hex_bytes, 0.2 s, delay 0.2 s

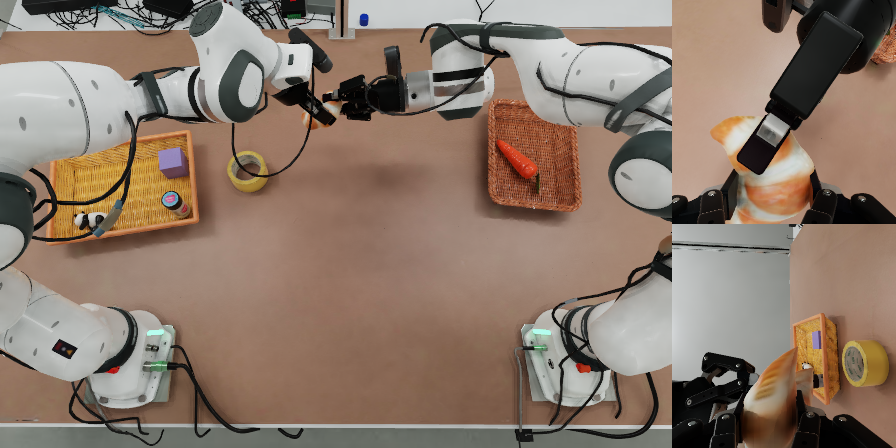R -22 773 574, -98 18 -1, 18 98 1, 41. L -33 775 550, 50 86 11, 54 -21 -81, 57. Camera 1042, -1 94 34, 100 1 0

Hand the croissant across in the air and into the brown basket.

8098107F6800800800FE58008008008028007F6147
